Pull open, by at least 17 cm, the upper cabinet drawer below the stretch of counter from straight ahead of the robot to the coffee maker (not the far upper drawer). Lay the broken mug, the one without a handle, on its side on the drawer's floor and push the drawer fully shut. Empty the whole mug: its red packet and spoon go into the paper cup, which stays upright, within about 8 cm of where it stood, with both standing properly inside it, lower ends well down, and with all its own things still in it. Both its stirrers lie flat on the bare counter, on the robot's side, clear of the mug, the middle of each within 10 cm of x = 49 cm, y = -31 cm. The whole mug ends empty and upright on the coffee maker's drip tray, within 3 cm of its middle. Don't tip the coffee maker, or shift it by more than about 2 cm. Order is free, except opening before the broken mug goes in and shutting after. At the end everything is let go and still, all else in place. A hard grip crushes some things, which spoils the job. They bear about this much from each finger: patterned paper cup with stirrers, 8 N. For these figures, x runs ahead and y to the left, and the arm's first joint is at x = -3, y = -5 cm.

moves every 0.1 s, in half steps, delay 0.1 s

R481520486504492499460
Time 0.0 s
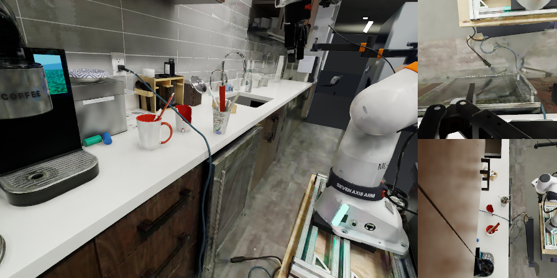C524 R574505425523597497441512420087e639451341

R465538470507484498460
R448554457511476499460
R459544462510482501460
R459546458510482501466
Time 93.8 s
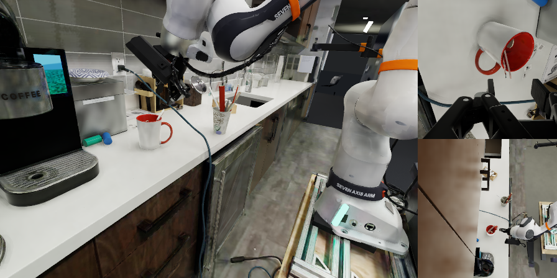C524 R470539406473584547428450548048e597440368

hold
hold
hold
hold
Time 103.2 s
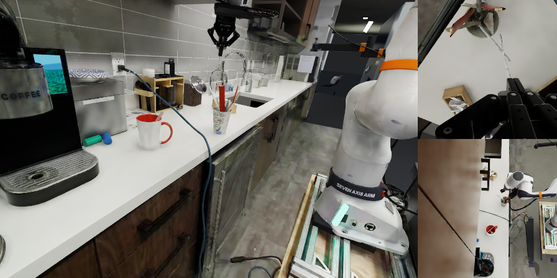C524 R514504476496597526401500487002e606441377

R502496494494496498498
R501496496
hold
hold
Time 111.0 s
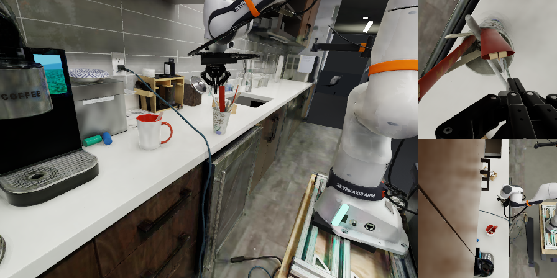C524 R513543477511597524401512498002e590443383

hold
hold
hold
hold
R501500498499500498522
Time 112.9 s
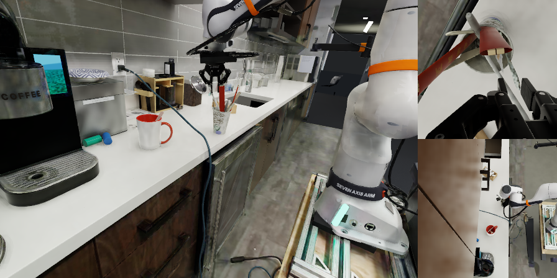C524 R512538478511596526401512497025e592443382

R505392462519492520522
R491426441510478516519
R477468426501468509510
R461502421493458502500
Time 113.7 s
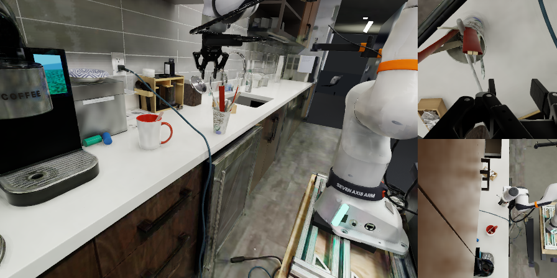C524 R501529461498597526408509461046e599441378

R434524436487450496500
R431520439487450496500
R428518440487450496500
R428518442487450494500
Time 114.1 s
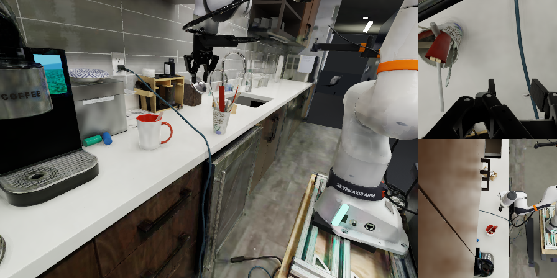C524 R492531452495598520420508440046e596441378

R428518442487450494500
R428516442488450492500
R430516443488450492500
R430516443488450492500
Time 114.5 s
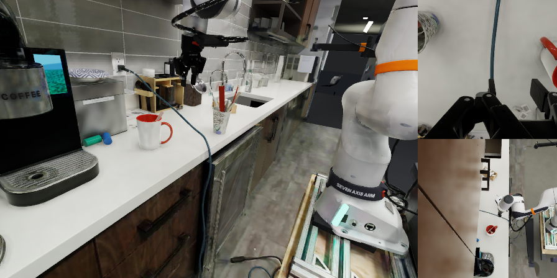C524 R481534441495599512442507419046e588443378

R428516442488450492500
R447512463491466495500
R451510468491470495500
R454510471493472496500
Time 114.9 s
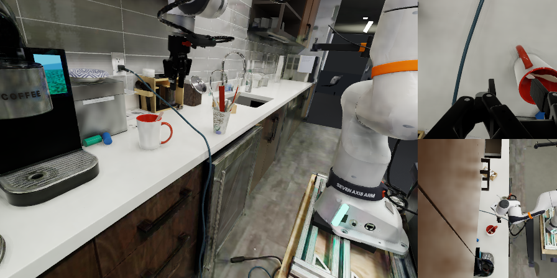C524 R474536434497600507459505409046e582445378

R457508470492472498500
R465506479494480498500
R470504480494484498500
R474504484494486498500
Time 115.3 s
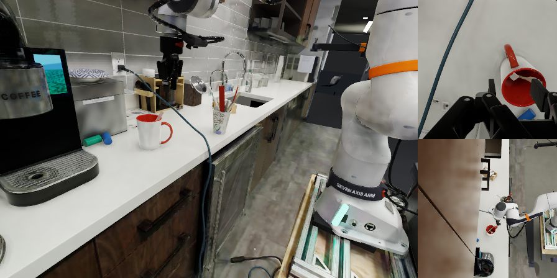C524 R469537430499600503471503404046e578446379

R474502484494486498500
R475504486496488499500
R476504489496488499500
R478504489496490501500
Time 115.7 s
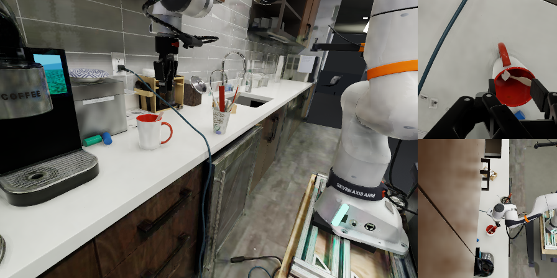C524 R467538427500600502478502402046e575447379

R479504487496490501500
R480502490496492501500
R485500493
R489500496
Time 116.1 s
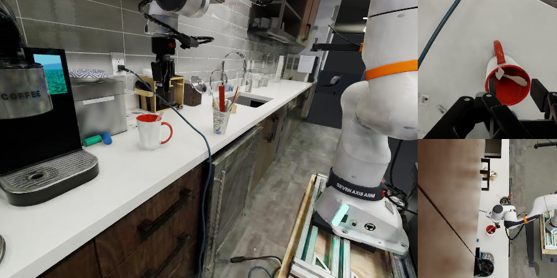C524 R465538426501600500484500401046e573448379

R492500500
R494500500
R494500500
R494500500
R496500501
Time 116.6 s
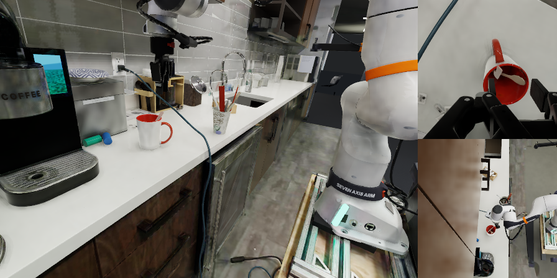C524 R464538425500600499484499401046e573448379

R497500503
hold
hold
hold
hold
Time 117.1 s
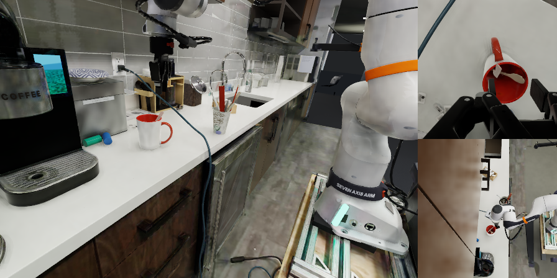C524 R464538425500600499484499401046e572449379

hold
hold
hold
hold
hold
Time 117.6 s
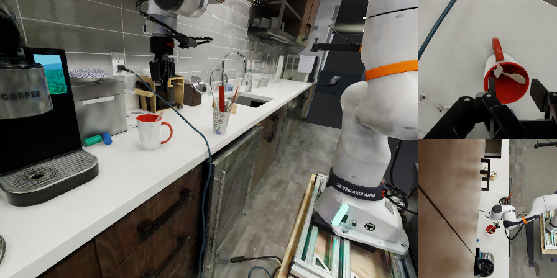C524 R464538426500600499483499401046e572449379

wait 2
R499528504502490501500
R500556506502482501500
R499576510502478501500
R501584511502480501500
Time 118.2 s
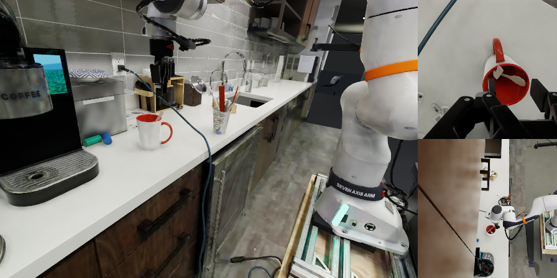C524 R464543426501600499490499400046e571449379

R501570511501486502500
R502556507501492504500
R503542505501496504500
R503534503
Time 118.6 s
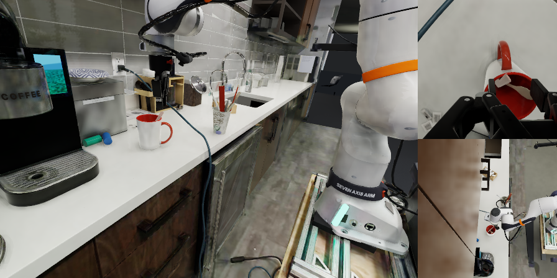C524 R463553427502600500496500400046e567451380

R503524503
R503522503
R503522503
R504524501
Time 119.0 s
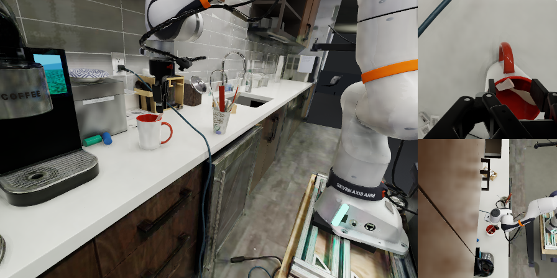C524 R464556427502600500497500400046e566452380

R504526501
R504526501
R502524501
R502518501
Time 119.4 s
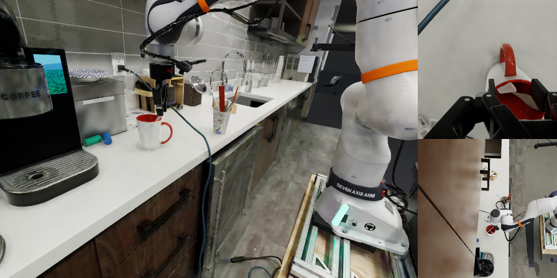C524 R464559427502600500497500400046e566452380

R502512501
R502506501
R502504501
R504504499
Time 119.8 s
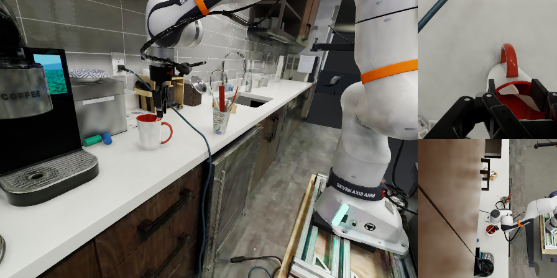C524 R463560428501600500497500400046e565453381

R505502497
R504498495
R504494493
R504492495
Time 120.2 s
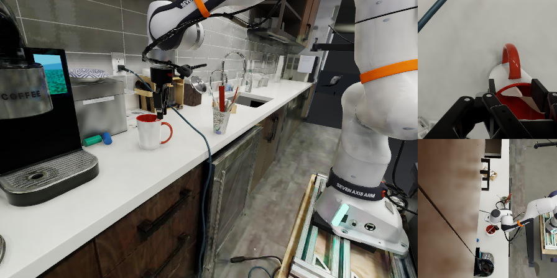C524 R463561428500600500497500400046e566452381

R503492497
R504496499
hold
hold
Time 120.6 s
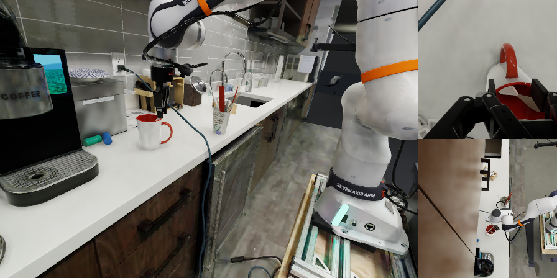C524 R464560427500600500497500400046e567452381

hold
hold
hold
hold
R498500501500500500460
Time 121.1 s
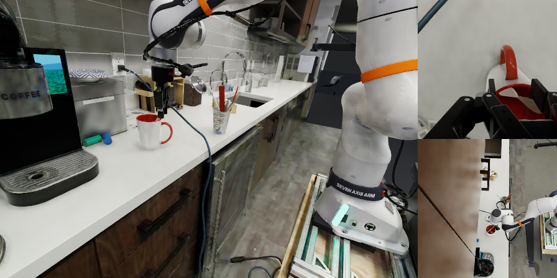C524 R464560427500600500497500400046e567452381

R498500501500500500460
R498500501500500500460
R498500501500500500467
R498500501500500500477
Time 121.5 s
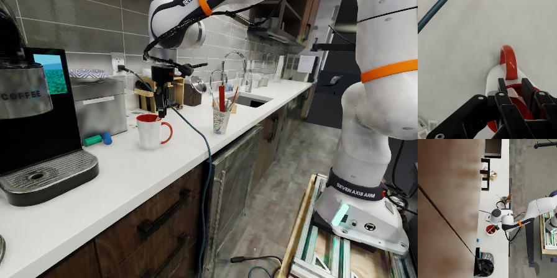C524 R464560427500600500497500400009e567452381

R498500501500500500486
R498500501500500500495
hold
hold
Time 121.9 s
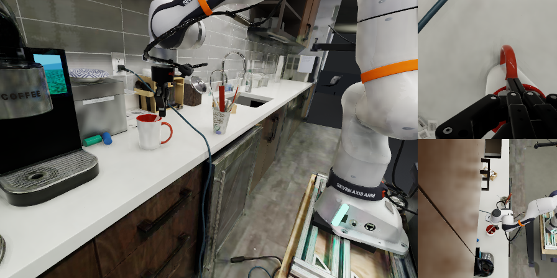C524 R464560427500600500497500400003e567452381

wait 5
R506478500
R516456501
R535414500
R555378498
R573352495
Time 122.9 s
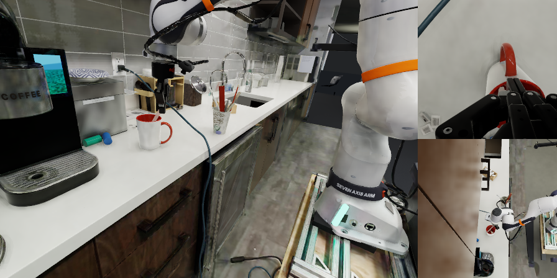C524 R465553428498600500496499400003e571450380

R583344494
R576364525504502501498
R565390555506506506498
R550430582507508511498
